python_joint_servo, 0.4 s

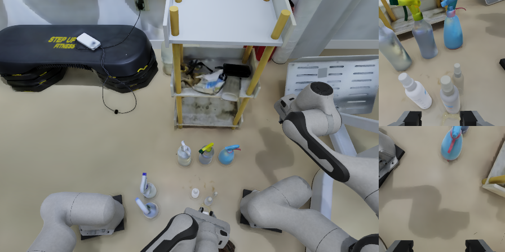R joints -50 -51 -40 -155 -32 108 -56, 311 -478 334, 0 -1 -100, 94 34 0, 46. L joints 74 -52 -104 -141 -13 146 -29, -18 -110 167, 68 -12 -73, -36 -92 -18, 34. Camera -85 -22 1148, 45 -3 -89, -4 -100 1
right.servo_j([-0.865, -0.898, -0.701, -2.703, -0.564, 1.884, -0.978])
right.gripper.move(0.046)
left.servo_j([1.297, -0.909, -1.812, -2.457, -0.235, 2.545, -0.510])
left.gripper.move(0.034)

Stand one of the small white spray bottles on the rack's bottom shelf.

right.gripper.move(0.045)
left.servo_j([1.298, -0.764, -1.858, -2.430, 0.031, 2.490, -0.023])
